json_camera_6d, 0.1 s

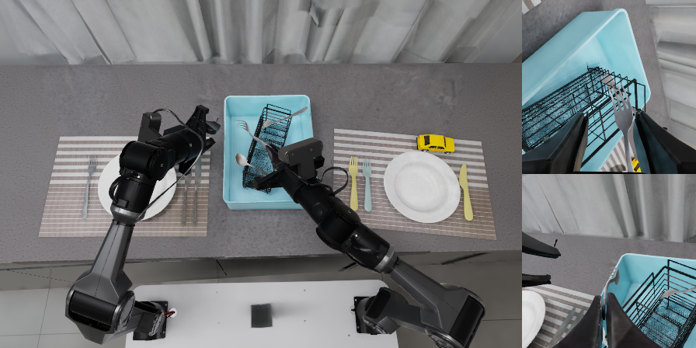R 21 -50 758, -48 -63 61, 87 -31 37, 2. L -109 -92 812, 38 -32 87, 34 -83 -45, 33. Camera 958, 2 -37 -93
{"right": {"position": [0.021, -0.050, 0.758], "rotation": [0.047, -0.710, -0.702, 0.873, -0.312, 0.374], "gripper": 0.002}, "left": {"position": [-0.109, -0.092, 0.812], "rotation": [-0.860, -0.466, 0.209, 0.338, -0.825, -0.452], "gripper": 0.033}}

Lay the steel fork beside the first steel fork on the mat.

{"right": {"position": [0.016, -0.063, 0.769], "rotation": [0.231, -0.736, -0.637, 0.831, -0.191, 0.522], "gripper": 0.000}, "left": {"position": [-0.068, -0.079, 0.791], "rotation": [-0.885, -0.323, 0.335, 0.173, -0.897, -0.407], "gripper": 0.033}}
